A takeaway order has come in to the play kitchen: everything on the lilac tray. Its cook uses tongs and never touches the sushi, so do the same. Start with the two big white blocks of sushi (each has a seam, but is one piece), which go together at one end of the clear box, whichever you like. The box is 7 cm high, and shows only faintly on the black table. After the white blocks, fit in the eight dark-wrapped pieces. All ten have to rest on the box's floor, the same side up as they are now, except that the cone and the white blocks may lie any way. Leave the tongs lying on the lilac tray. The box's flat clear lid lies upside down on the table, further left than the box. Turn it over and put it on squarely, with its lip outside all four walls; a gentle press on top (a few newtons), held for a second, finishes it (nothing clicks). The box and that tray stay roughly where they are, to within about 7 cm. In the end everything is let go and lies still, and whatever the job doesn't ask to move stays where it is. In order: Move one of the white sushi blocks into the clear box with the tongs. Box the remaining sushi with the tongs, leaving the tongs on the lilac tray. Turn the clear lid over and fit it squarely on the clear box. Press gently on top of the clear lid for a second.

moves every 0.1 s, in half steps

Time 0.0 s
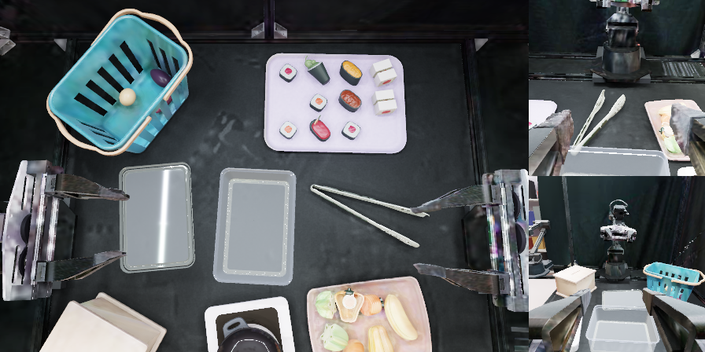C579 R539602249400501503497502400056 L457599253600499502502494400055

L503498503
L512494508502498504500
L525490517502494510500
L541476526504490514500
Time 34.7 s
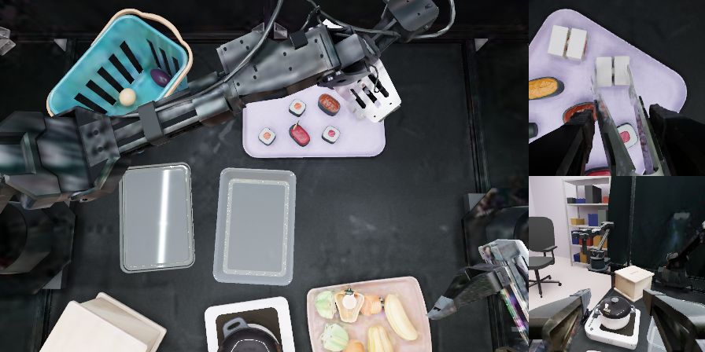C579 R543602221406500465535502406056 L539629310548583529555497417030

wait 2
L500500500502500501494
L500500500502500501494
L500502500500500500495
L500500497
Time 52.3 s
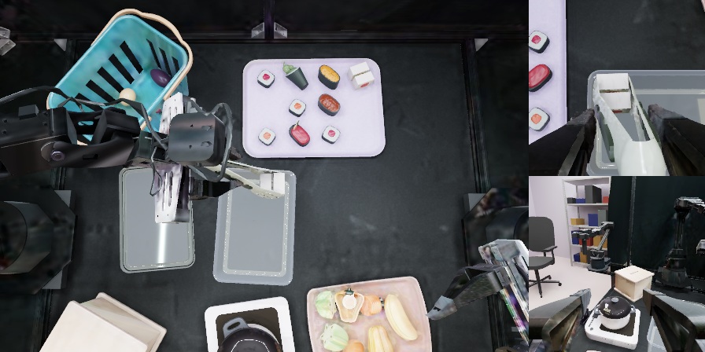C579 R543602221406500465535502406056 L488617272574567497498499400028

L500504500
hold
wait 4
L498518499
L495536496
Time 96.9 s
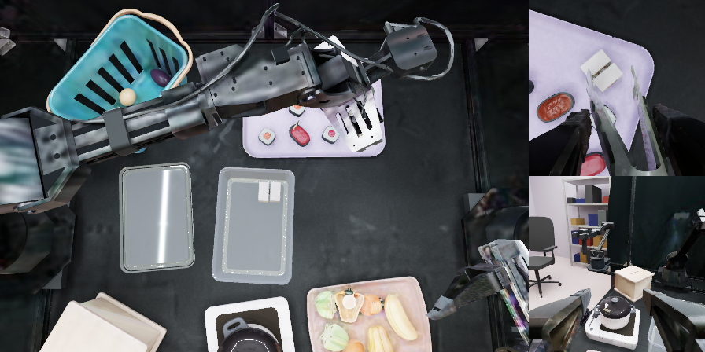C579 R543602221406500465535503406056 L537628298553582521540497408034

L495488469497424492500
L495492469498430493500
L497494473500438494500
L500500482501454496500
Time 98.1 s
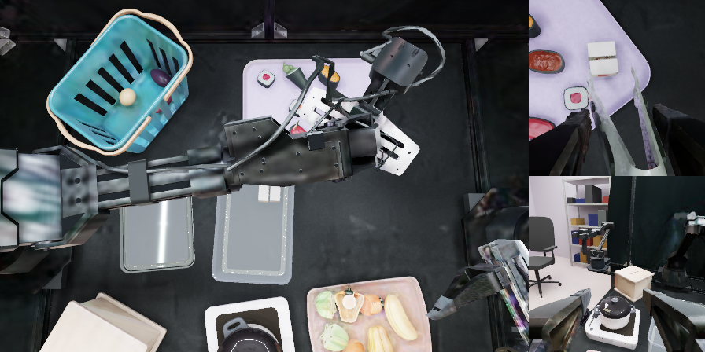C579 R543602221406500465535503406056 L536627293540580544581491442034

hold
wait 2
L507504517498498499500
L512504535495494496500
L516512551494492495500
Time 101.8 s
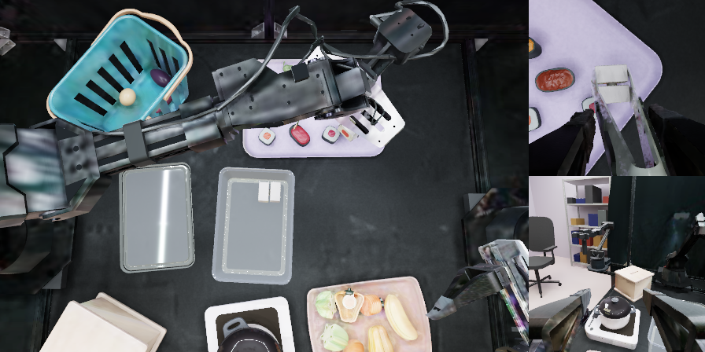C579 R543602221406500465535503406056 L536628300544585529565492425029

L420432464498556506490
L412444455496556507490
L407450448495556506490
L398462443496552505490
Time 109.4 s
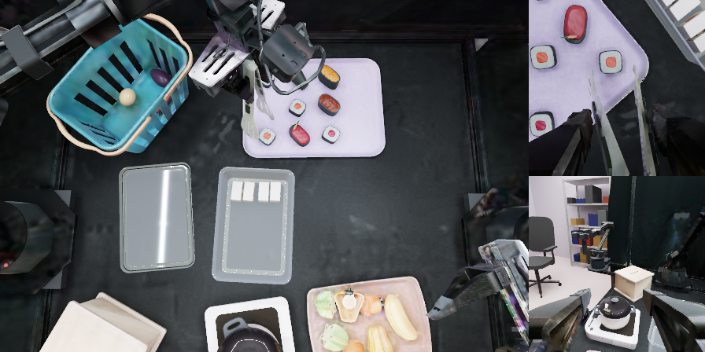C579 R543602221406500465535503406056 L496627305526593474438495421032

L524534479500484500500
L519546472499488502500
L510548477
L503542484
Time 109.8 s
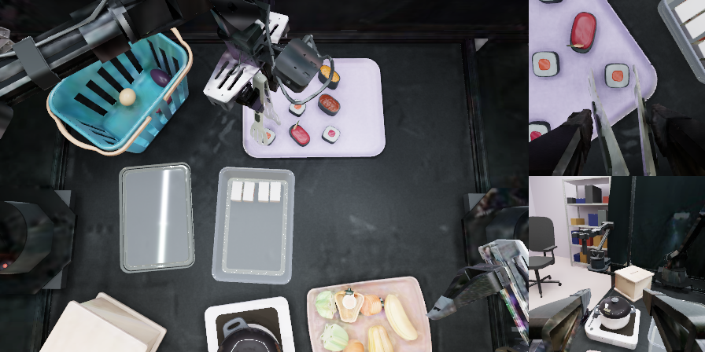C579 R543602221406500465535503406056 L499633304529593476444496417032

L499526489
L499516486
L499510486
L499510486
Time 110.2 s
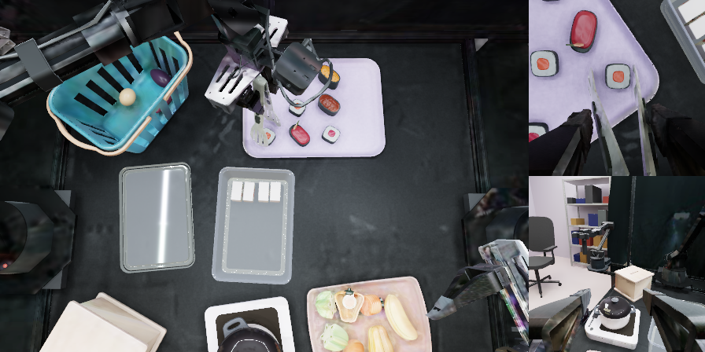C579 R543602221406500465535503406056 L499634304529593476445496417032

L499508486
L499508486
L499506489
L501504493
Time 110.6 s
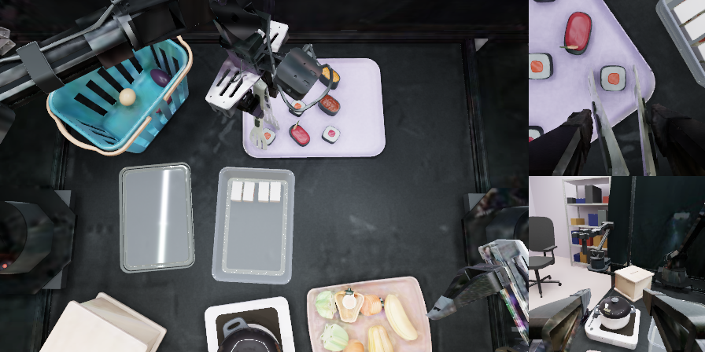C579 R543602221406500465535503406056 L499635302528593475444495417032

L501502496
hold
hold
hold
L499500502500500500468
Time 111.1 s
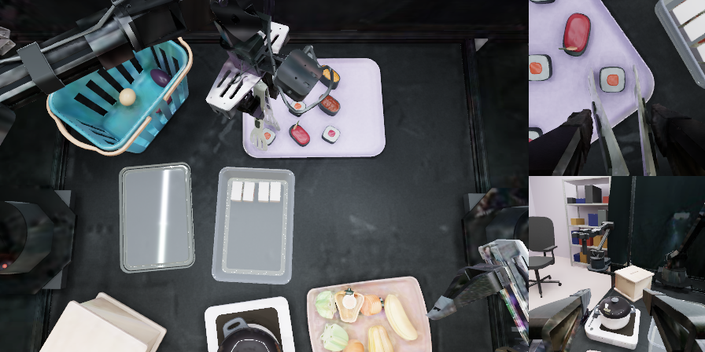C579 R543602221406500465535503406056 L499635302528593475444495417028

L499500502500500500468
L499500502500500500476
L499500502500500500476
L499500502500500500476
L500484500500498500490
L500468500500496500490
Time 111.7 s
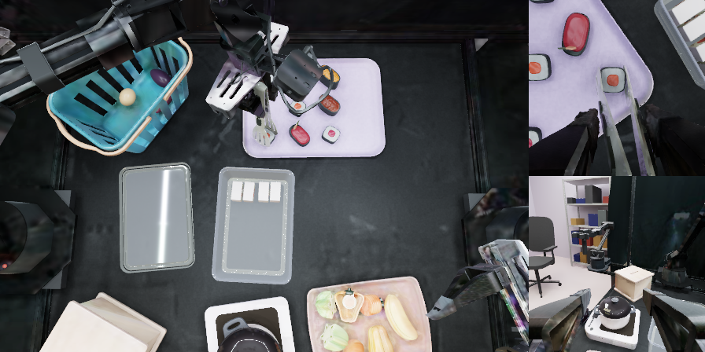C579 R543602221406500465535503406056 L498635302527593475445494417024

L500444494501478498490
L504424490503462497490
L505416449504458495490
L504422408504462495490
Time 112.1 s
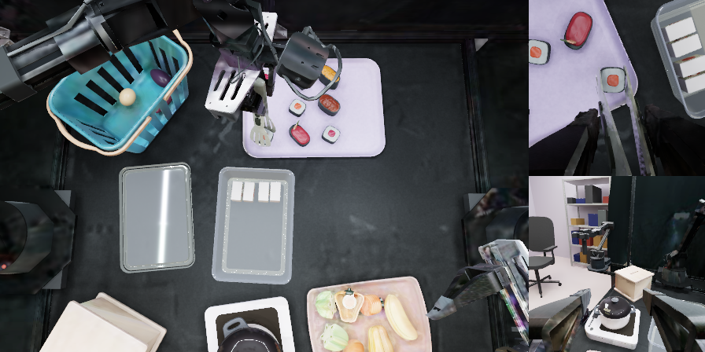C579 R543602221406500465535503406056 L498627300531593480462493408024

L503434378504470495490
L504444365503476497490
L501460365504476498490
L498470365504476498490
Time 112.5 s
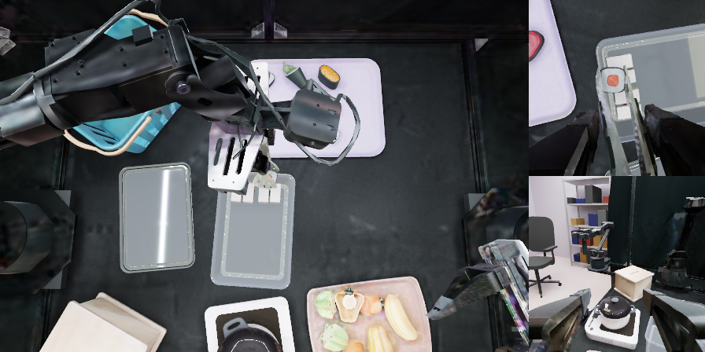C579 R543602221406500465535503406056 L499617277535593487481494402024

L498484365504478498490
L500494367501478498490
L502502374501480498490
L501504381504482498490
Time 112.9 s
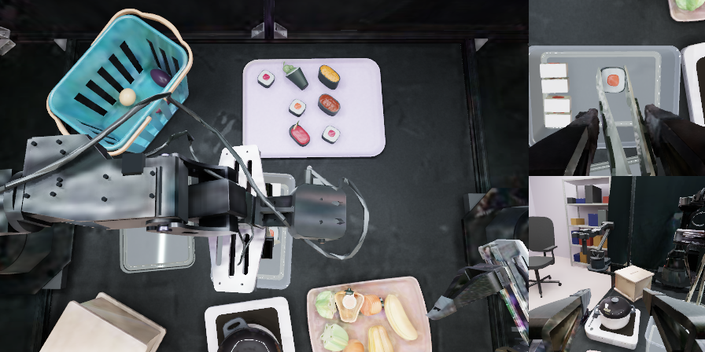C579 R543602221406500465535503406056 L499615250537593493498494400024

L501502408504486498490
L501500432504490498490
L502500470
L504500493
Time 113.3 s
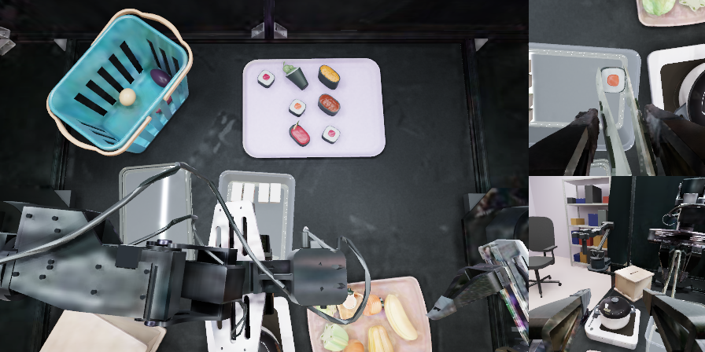C579 R543602221406500465535503406056 L498616239537593496503494400024

L505500504
L506500502
L506500502
L506500502
L504500501
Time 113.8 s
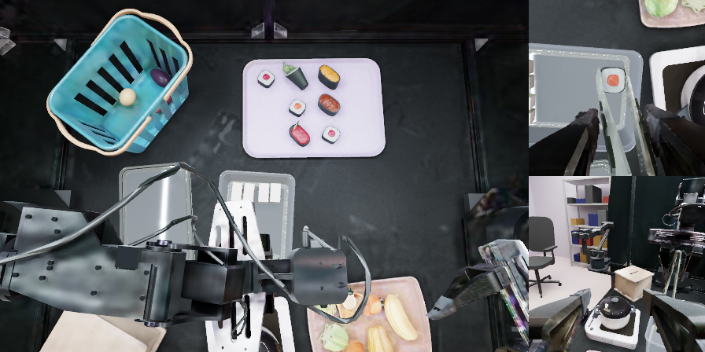C579 R543602221406500465535503406056 L498616239538593497503495400024

hold
hold
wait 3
L501518496500504500490
L501538490
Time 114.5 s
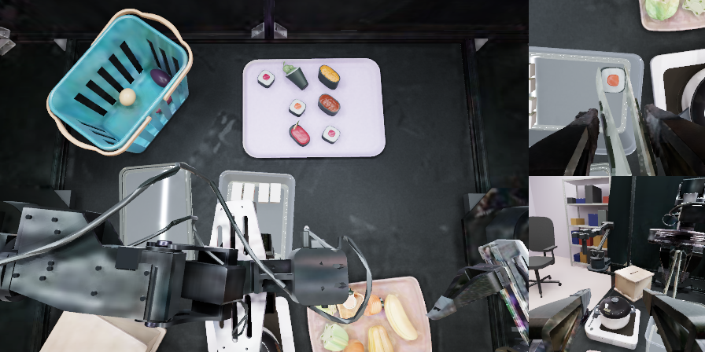C579 R543602221406500465535503406056 L499616239539592497503495400024

L499566492
L499584492
L498584496
L496576499
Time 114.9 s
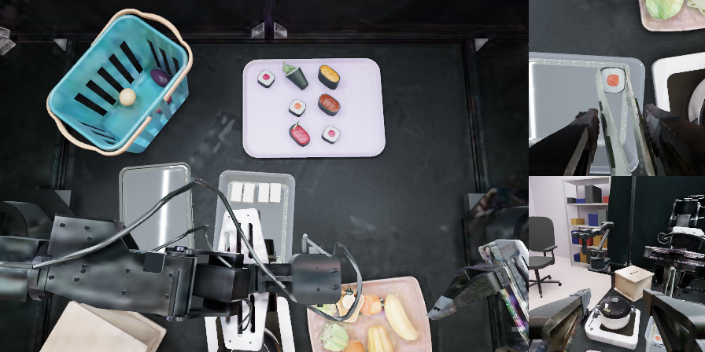C579 R543602221406500465535503406056 L500627238539592496502495400024

L494560500
L494550500
L494532500
L493522502
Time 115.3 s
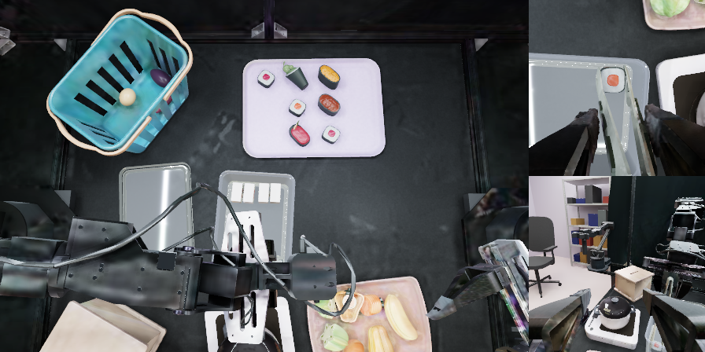C579 R543602221406500465535503406056 L500633237539592496502495400024

L493516502
L493514502
L494512500
L493514502
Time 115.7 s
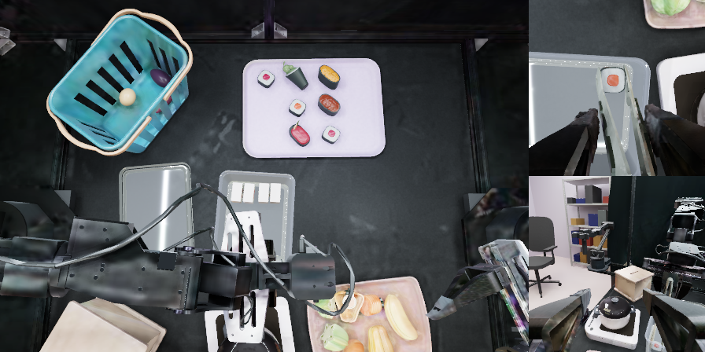C579 R543602221406500465535503406056 L500633238539592496502495400024

L494510500
L497506500
hold
L500500500500502500514
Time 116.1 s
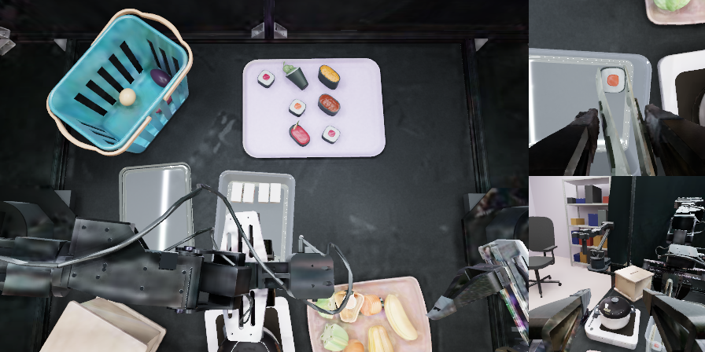C579 R543602221406500465535503406056 L499634238538592496502495400025

L500500500500502500506
hold
L499502502500500500495
L499486502
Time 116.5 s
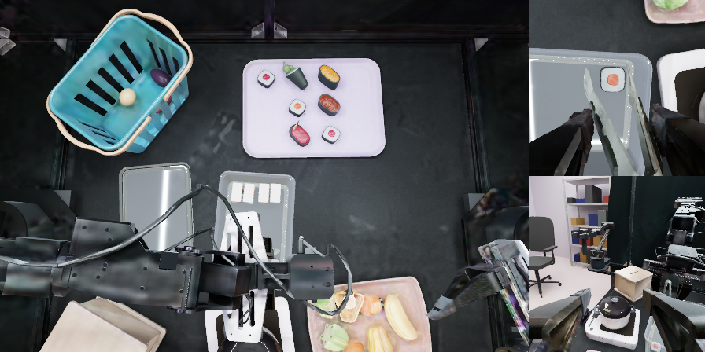C579 R543602221406500465535503406056 L499635237538593496501495400030

L500470503
L502438501
L507408501
L505380512499502492500
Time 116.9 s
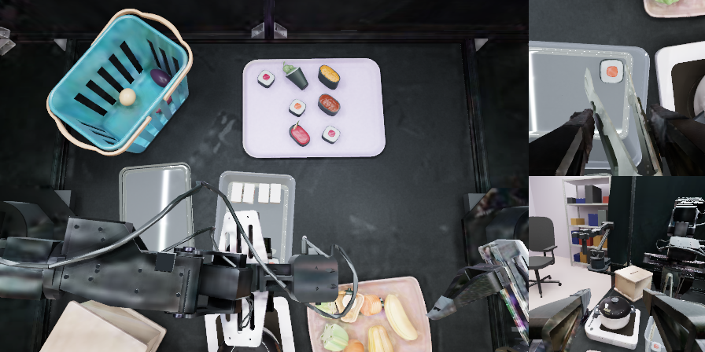C579 R543602221406500465535503406056 L498628237535594496501496400030

L502360525499504489500
L492394576498512485500
L483438626496518480500
L477474660496518478500
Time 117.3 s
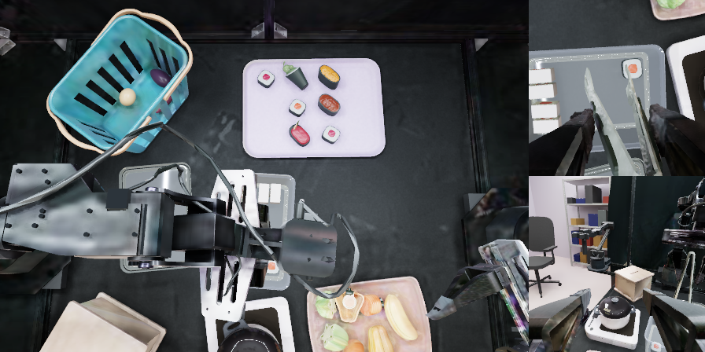C579 R543602221406500465535503406056 L497615250540591491489496401030

L471494666494518479500
L472502654493518481500
L473502644492518482500
L474502639492518482500
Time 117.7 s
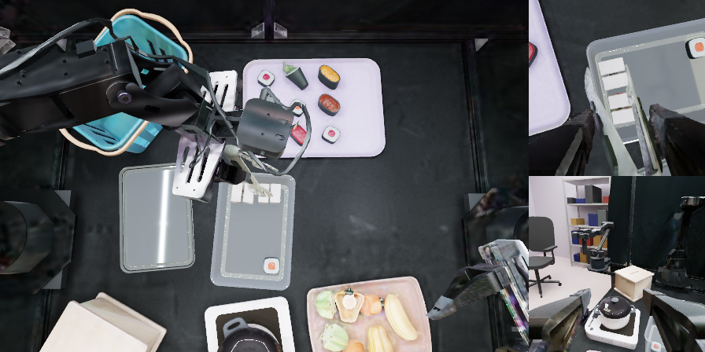C579 R543602221406500465535503406056 L492617274547587484475496403030

L477508639489518485500
L480514642488518487500
L483508644489520485500
L486506647489520482500
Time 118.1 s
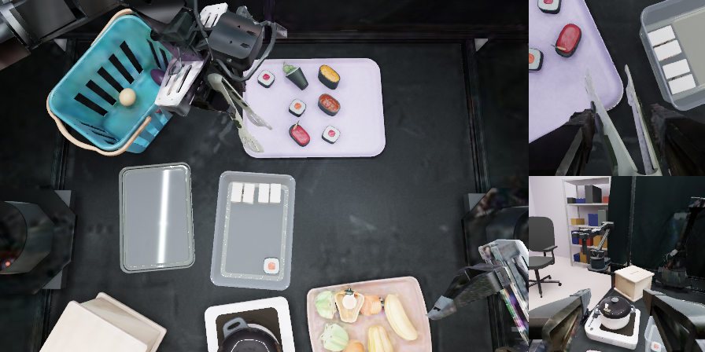C579 R543602221406500465535503406056 L487622302550582472460493409030

L486504647490520481500
L486504647492520482500
L486502647492522482500
L485502641492522482500
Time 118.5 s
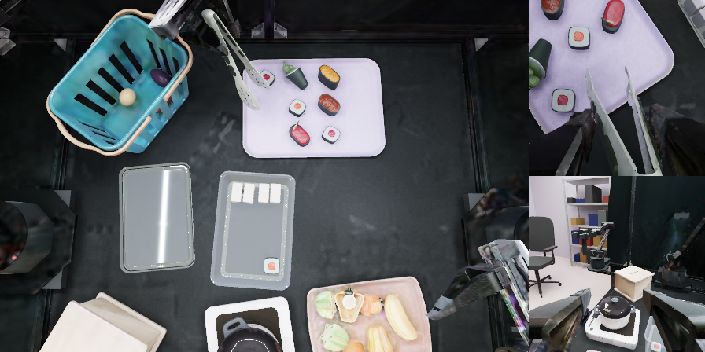C579 R543602221406500465535503406056 L485626327552576461447492415030

L484502637493520483500
L485496609495516485500
L488490580498514487500
L494482540501508490500
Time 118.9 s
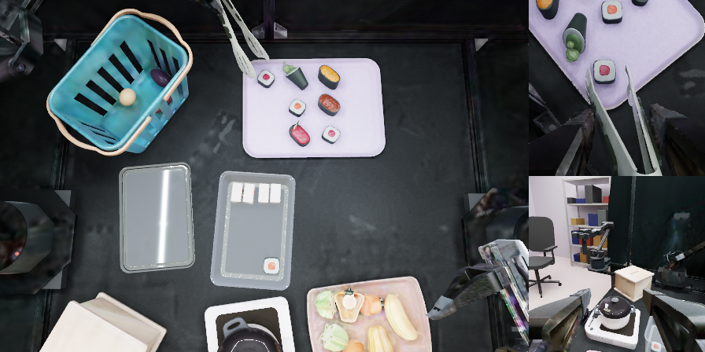C579 R543602221406500465535503406056 L483629345552572454440492420030

L498478514501504493500
L500474503502502494500
L499476502
L499476502
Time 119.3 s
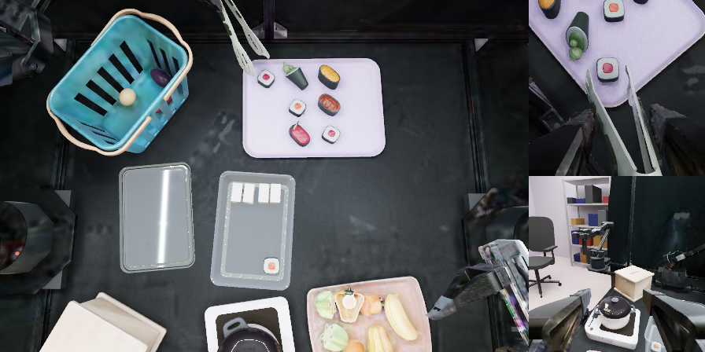C579 R543602221406500465535503406056 L483629346552571453438493421030

L500476500
L499480502
L497486500
L496490502
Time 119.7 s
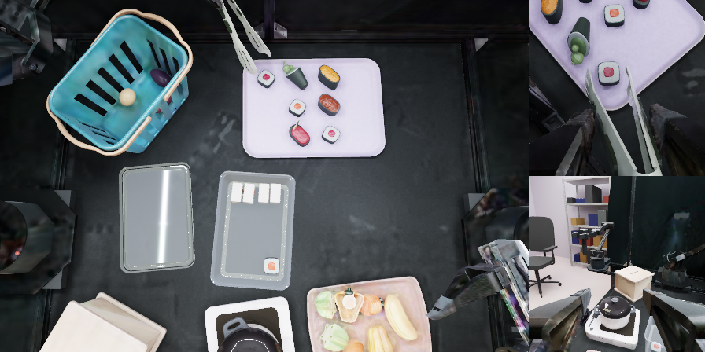C579 R543602221406500465535503406056 L483627346553571453438494422030

L499492502
L499492502
L499494502
L500494500
L500494500
L500496500
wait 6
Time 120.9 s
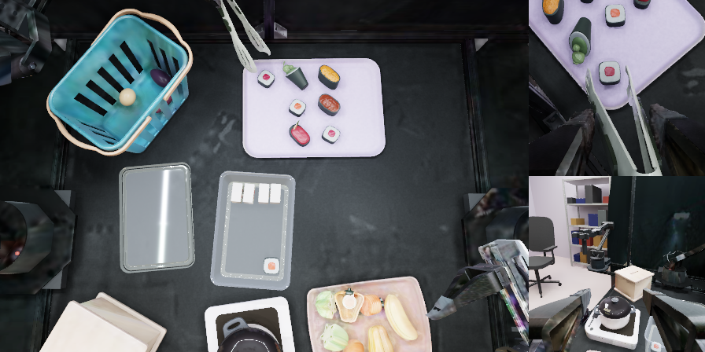C579 R543602221406500465535503406056 L482627347553571453438494422030

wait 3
L501498487502490501500
L501498477505482504500
L505496454511466509500
L508502436514456512500
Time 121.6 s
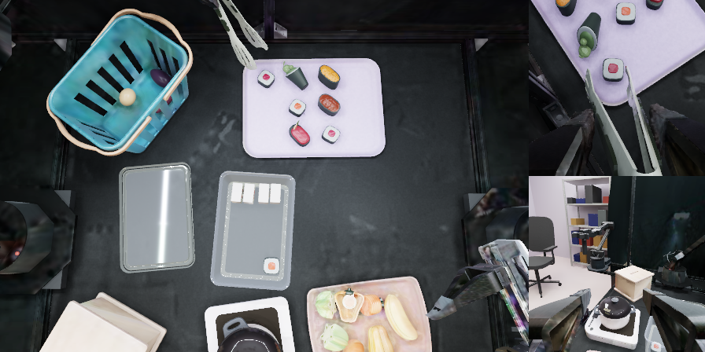C579 R543602221406500465535503406056 L482624344558574466452497412030

L520506419515444516500
L526512416513438519500
L528518434504432520500
L528522453498430517500
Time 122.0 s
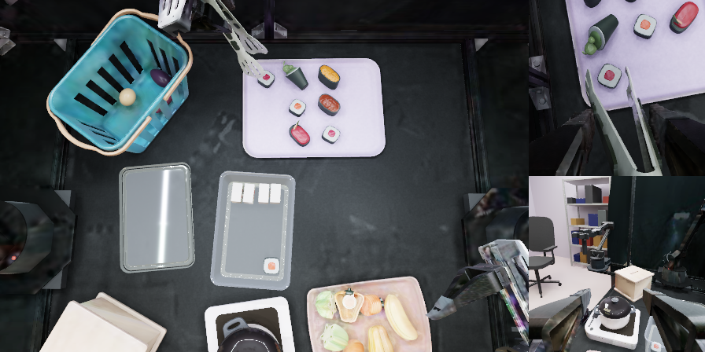C579 R543602221406500465535503406056 L485622333559580491486500401030

L528526471495430517500
L530526478493432517500
L531526482493432517500
L533526486494432519500
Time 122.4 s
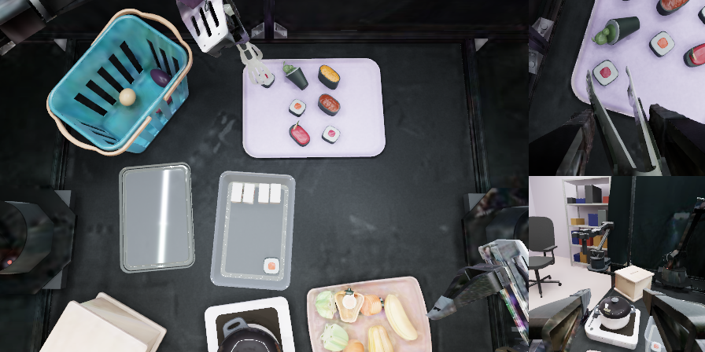C579 R543602221406500465535503406056 L490623329552585513533494406030

L533520492498440517500
L534520495498448517500
L527530500498462514500
L521532503499474513500
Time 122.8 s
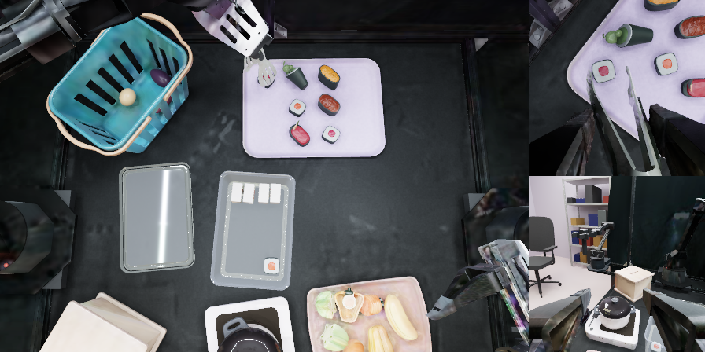C579 R543602221406500465535503406056 L494622328539588527565494424030

L516530503499488510500
L511528502501496508500
L508528499501500508500
L510528498500502506500
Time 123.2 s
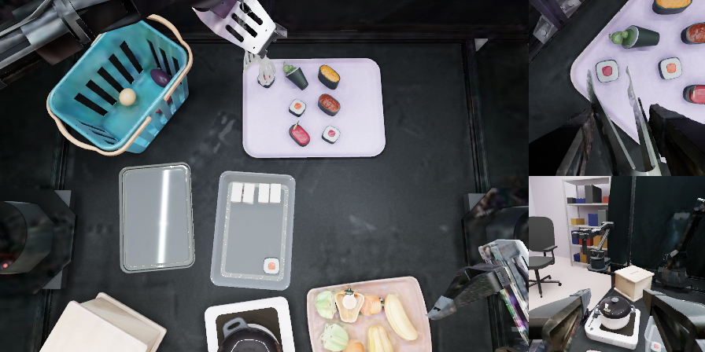C579 R543602221406500465535503406056 L494622329536589529570495428030

L510528498500502506500
L511528499500502506500
L510522498
L507512498
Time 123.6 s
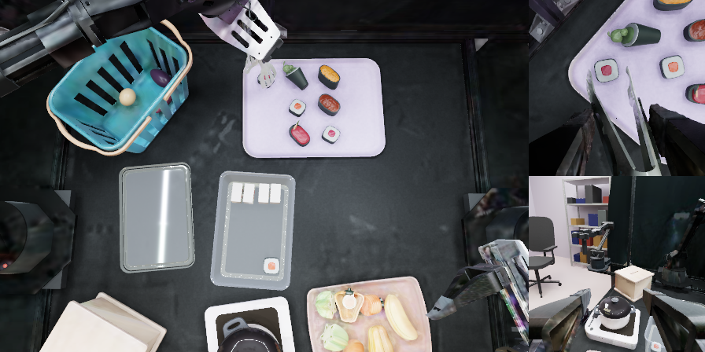C579 R543602221406500465535503406056 L496625328534590529569497428030

L503506500
hold
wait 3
L503512505501498498500
L506522511504494495500
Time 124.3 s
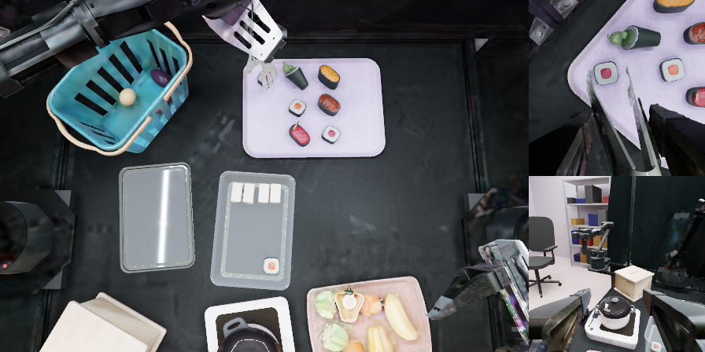C579 R543602221406500465535503406056 L497626329535589530570497428030

L506540511501494498500
L502556507
L499554502495498506500
L496546502495500506500
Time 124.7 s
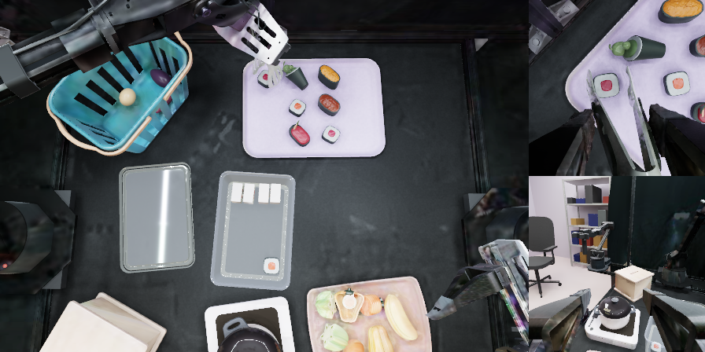C579 R543602221406500465535503406056 L498632331535589531571497430030

L494530500496500505500
L493518499
L491514498
L491512498
L491512498
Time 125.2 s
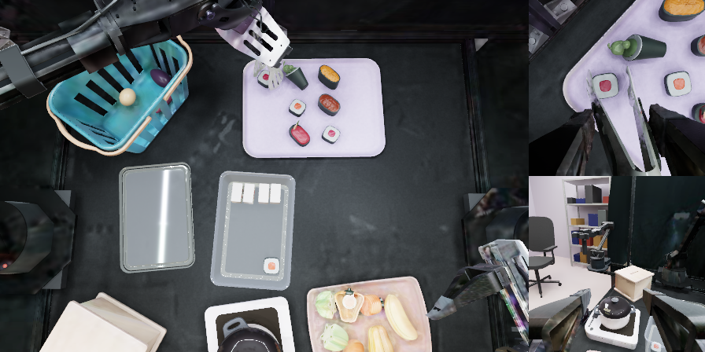C579 R543602221406500465535503406056 L499633331535589530571496430030

L491512498
L493508499
L496504499
hold
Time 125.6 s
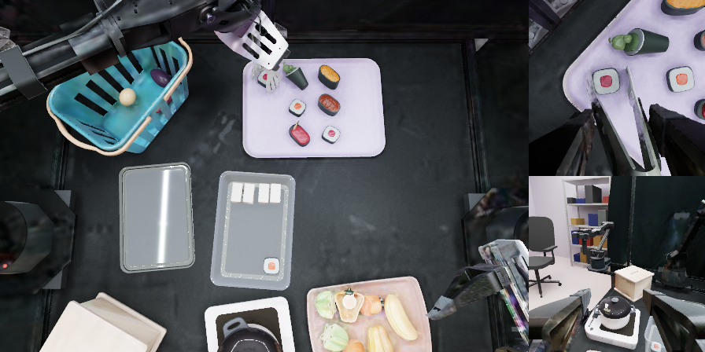C579 R543602221406500465535503406056 L498635330533590530571497430030

hold
hold
hold
hold
L499498502500500500470
